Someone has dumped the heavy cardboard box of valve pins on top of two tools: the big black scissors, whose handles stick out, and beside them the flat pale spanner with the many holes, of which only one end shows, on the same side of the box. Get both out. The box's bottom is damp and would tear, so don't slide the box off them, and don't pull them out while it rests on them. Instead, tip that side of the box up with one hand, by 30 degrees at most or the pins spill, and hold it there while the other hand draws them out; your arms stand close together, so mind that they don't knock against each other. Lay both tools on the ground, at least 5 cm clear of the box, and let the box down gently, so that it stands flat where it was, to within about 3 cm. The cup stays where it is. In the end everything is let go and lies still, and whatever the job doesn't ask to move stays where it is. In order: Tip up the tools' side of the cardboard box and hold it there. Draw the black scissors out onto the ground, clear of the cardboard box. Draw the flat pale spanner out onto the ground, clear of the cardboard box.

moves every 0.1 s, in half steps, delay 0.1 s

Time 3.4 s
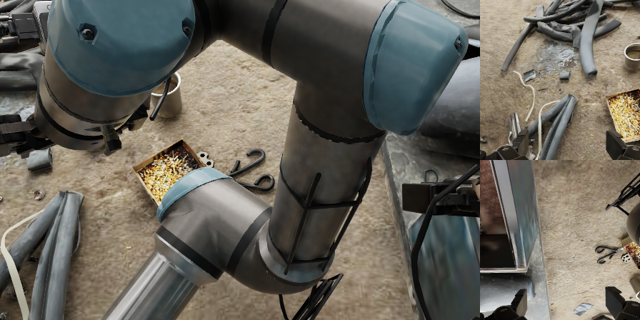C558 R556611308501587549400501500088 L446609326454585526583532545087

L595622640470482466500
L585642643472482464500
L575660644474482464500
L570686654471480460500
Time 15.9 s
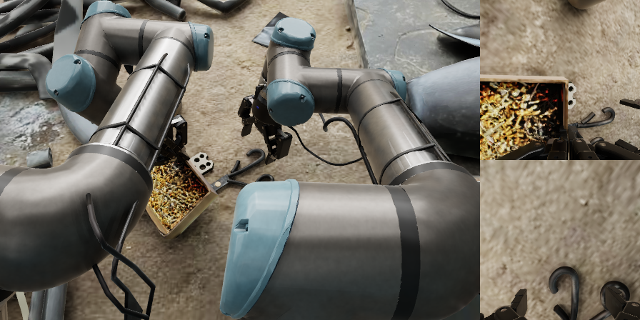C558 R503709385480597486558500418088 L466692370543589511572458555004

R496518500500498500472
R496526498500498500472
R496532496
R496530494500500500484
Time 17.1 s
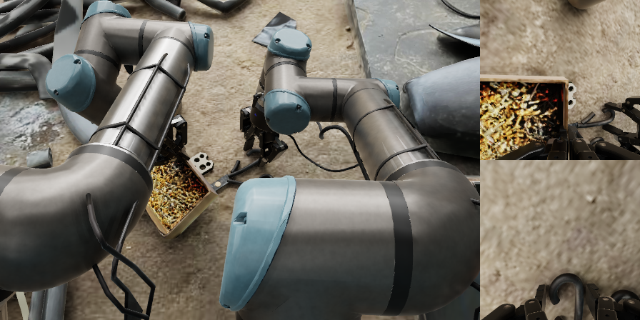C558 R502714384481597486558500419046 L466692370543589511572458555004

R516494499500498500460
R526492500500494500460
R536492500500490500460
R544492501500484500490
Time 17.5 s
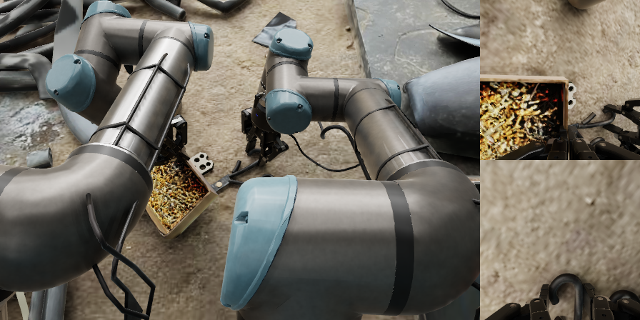C558 R504714384481597485560500420042 L466692370543589511572458555004

R546492503500478500490
R548492503500472500490
R548494503500468500490
R548498501500464500490
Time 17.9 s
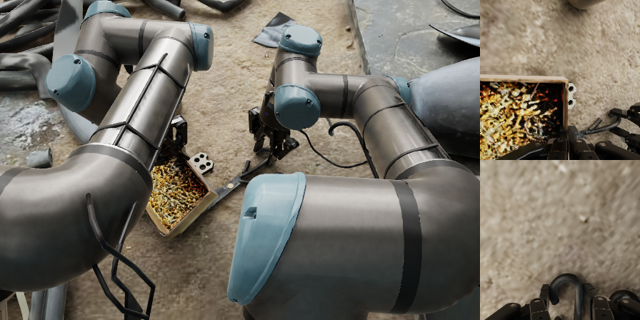C558 R508714384482597484566500425041 L466692370543589511572458555004

R548500501500462500490
R550500501500458500490
R550498501500456500490
R550498501500456500490
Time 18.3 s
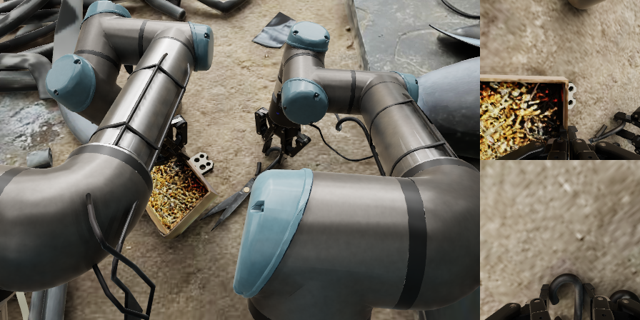C558 R514714385485597481577500436041 L466692370543589511572458555004

R550498501500456500490
R548498501500456500490
R548500501500458500490
R548500501500460500490
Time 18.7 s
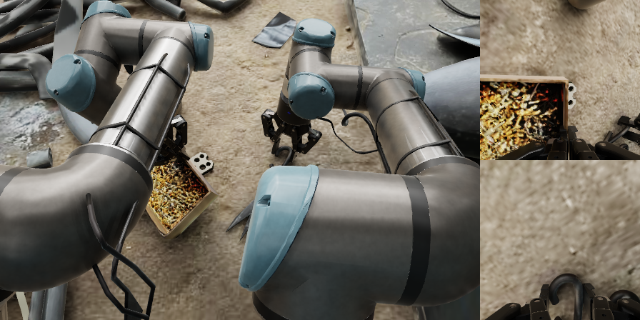C558 R520713385489597479589500454041 L466692370543589511572458555004

R548500501500464500490
R538498502500472500490
R536498502498478500490
R534498502498480500490
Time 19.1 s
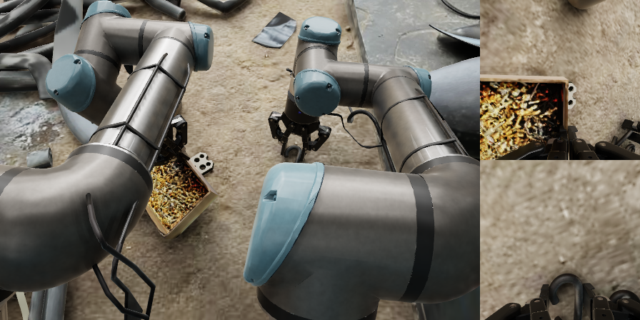C558 R525713385492597478594500466041 L466692370543589511572458555004

R532500502498484500490
R532502500500488500490
R530502500500490500490
R528504500500492500490
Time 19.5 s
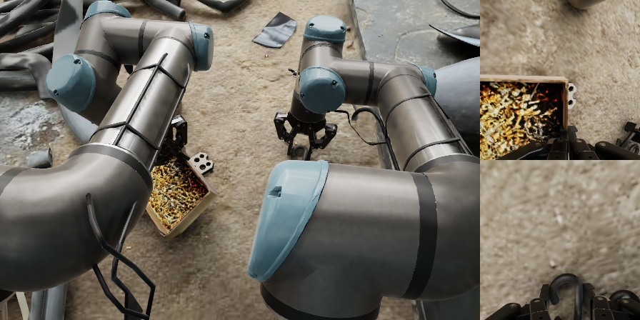C558 R529714385494597476596500473041 L466692370543589511572458555004

R522504501
R518504501500498500523
R514504501500498500523
R510500501500500500523
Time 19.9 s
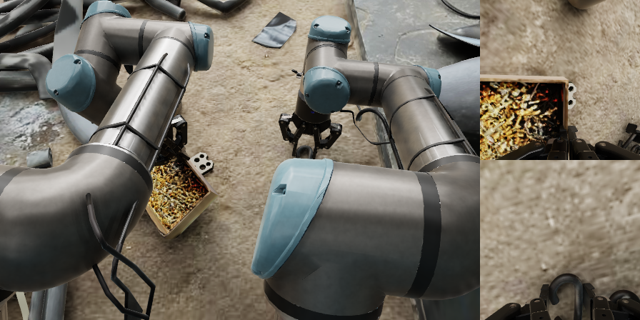C558 R531714385494597476597500475041 L466692370543589511572458555004

R508498499500500500523
R506486500500500500522
R504476500500500500506
R502464500
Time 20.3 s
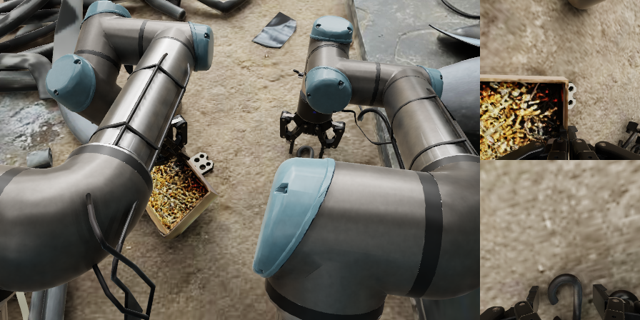C558 R532714385494597476597500475064 L466692370543589511572458555004

R502454500
R502460500
R502470500
R502480500
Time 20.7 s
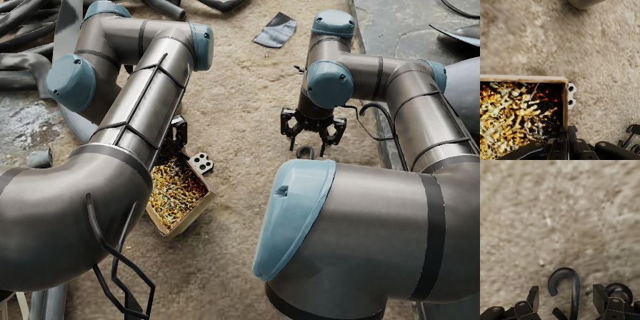C558 R532710385494597476597500475064 L466692370543589511572458555004

R502486500
R502490502
R502496502
hold
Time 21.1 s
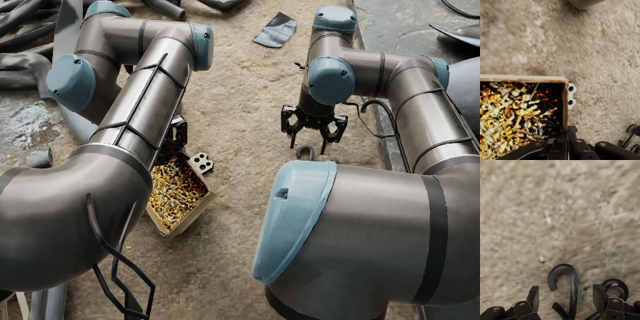C558 R532708385494597476597500475064 L466692370543589511572458555004

hold
hold
hold
hold
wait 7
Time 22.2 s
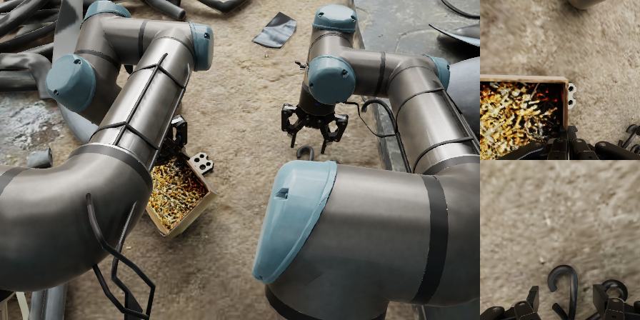C558 R533708386494597476597500475064 L466692370543589511572458555004

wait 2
R490500499500504502500
R464502500498512504500
R424504501497524510500
R378506500491538515500
R336506498487552519500
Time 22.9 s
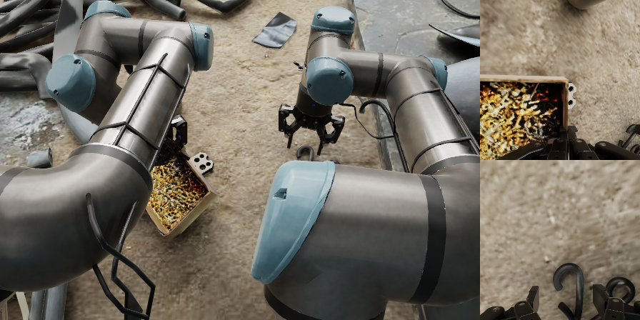C558 R529709385492597476596501471064 L466692370543589511572458555004

R303504496481562521500
R281500492473570524500
R271496486469572522500
R274490482465572522500
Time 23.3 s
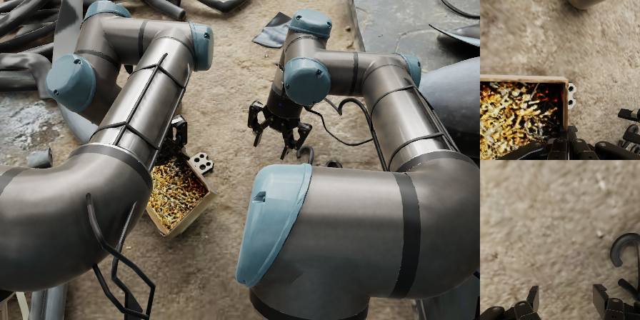C558 R504710385475593472583506445064 L466692370543589511572458555004

R292488479463566518500
R322486479467556516500
R367488484473542512500
R411490490482526507500
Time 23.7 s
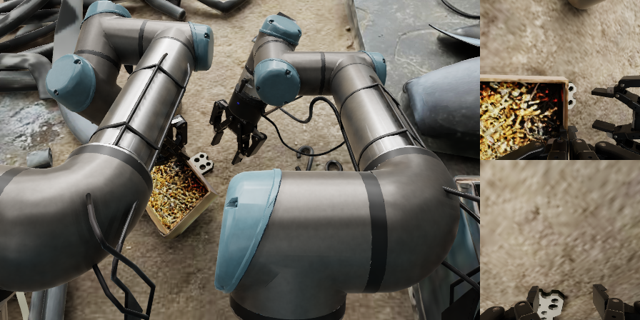C558 R480709382460586468566502425064 L466692370543589511572458555004

R448492495490516505500
R472494498494508502500
R486496499
R492496501
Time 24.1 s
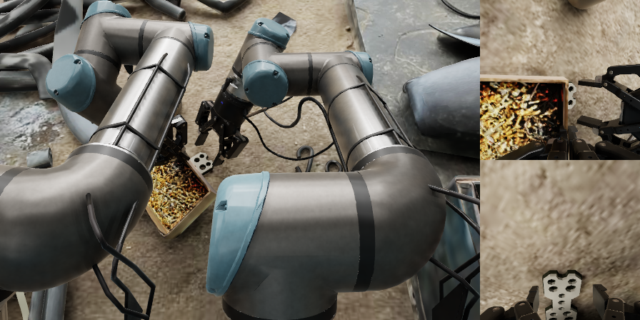C558 R475708381457584467561500421064 L466692370543589511572458555004

R494496500
R496498500
R496498502
R496498502
R498498502
R498496502
R498496500
R498496500
R498498500
R498498500
R492506497500502500506
R486516493500504500506
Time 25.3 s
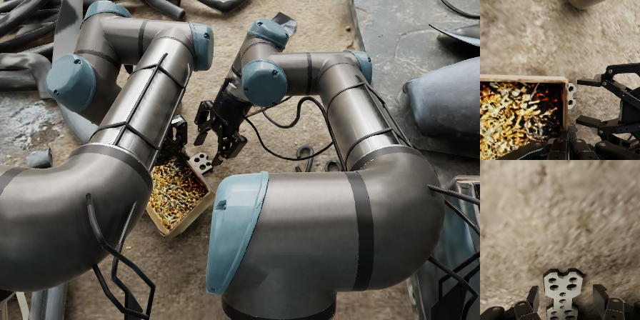C558 R474708381456584467560500420064 L466692370543589511572458555004

R486516493502504500506
R481522491502502500506
R481524491
R481522491
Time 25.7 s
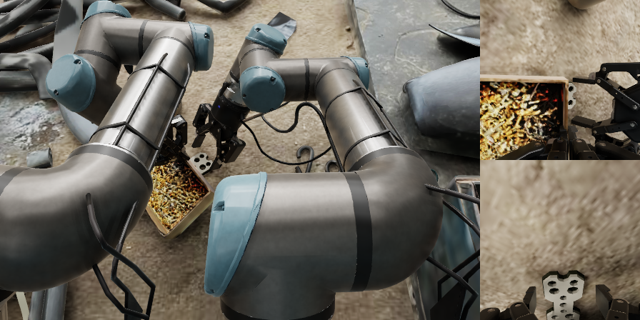C558 R473711380456584467559500419070 L466692370543589511572458555004

R483520491
R488516493
R490512495
R494508496500500500460
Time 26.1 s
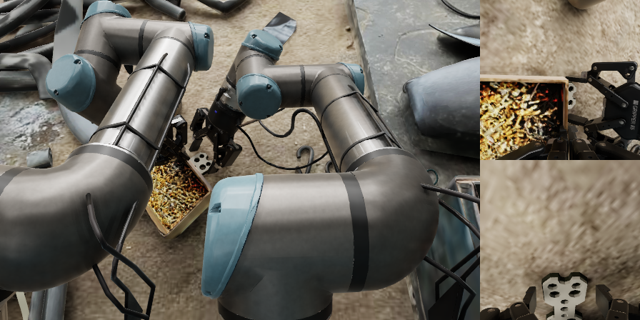C558 R471713379456584468559500419070 L466692370543589511572458555004

R496504498500500500460
R496502500500500500460
hold
R504496506500502500460
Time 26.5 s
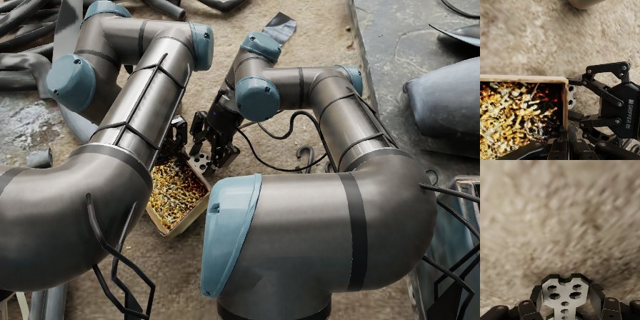C558 R470714379456584468559500419055 L466692370543589511572458555004

R511492511500502500460
R519492519500502500460
R528490526500504500460
R532490530500506500490
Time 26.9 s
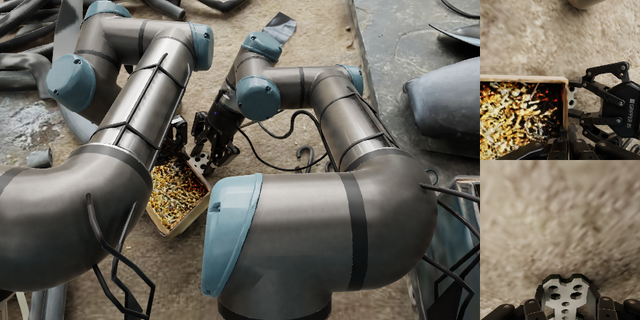C558 R471714380456584468559500419050 L466692370543589511572458555004

R534492532500508500490
R534494534500510500490
R534496534500512500490
R534496536500514500490
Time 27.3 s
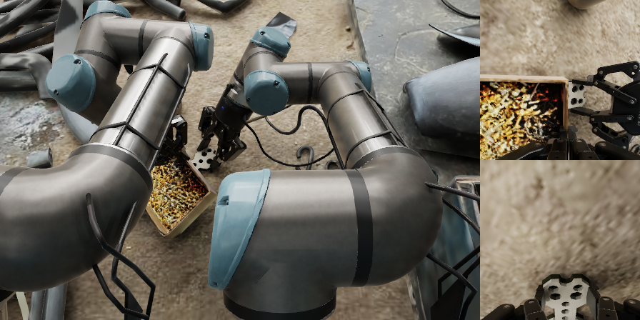C558 R475713383455584469556500417050 L466692370543589511572458555004

R536496536500514500490
R536496536500516500490
R536496536500518500490
R534496536500518500490
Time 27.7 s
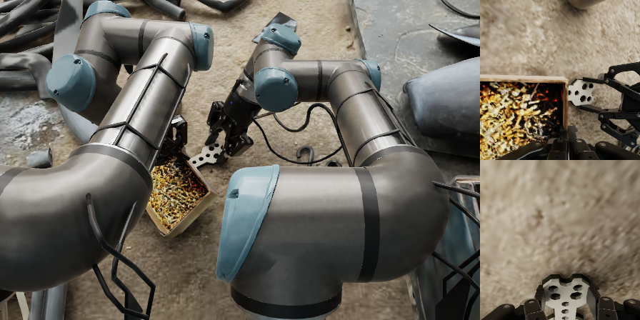C558 R479713387454584471551499414050 L466692370543589511572458555004

R534496536502520500490
R534496536502520500490
R536494536502522502490
R536496534500522502490
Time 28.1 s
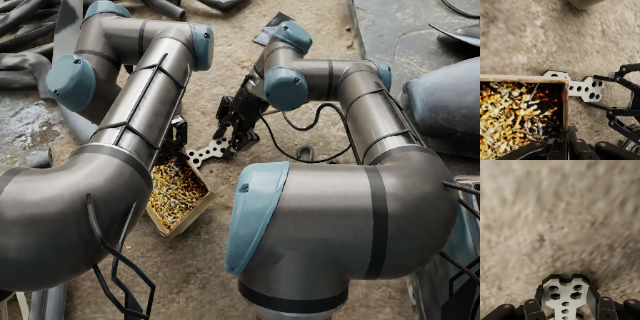C558 R483713391452584475545500410050 L466692370543589511572458555004

R536496534500522502490
R536496534500522500490
R534498534500522500490
R534498534500522500490
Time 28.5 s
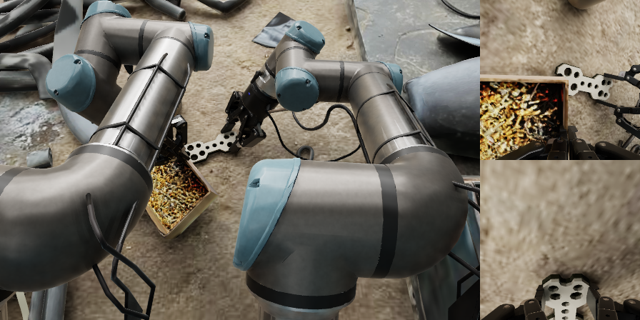C558 R487713395449584480536500407050 L466692370543589511572458555004

R534498534500522500490
R536498534500522500490
R536498534500522500490
R536498534500520500490
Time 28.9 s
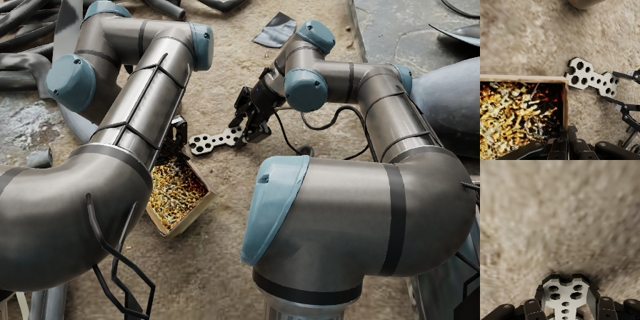C558 R491713399448584485528500404050 L466692370543589511572458555004

R536498534500520500490
R536496534500518500490
R536496536502516500490
R536494536502516500490
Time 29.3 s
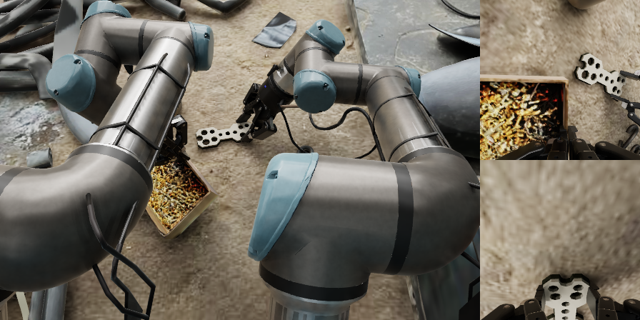C558 R495713402447584489520499402050 L466692370543589511572458555004

R536494536502514500490
R536494536500512500490
R536496536500510500490
R528496528500508500490
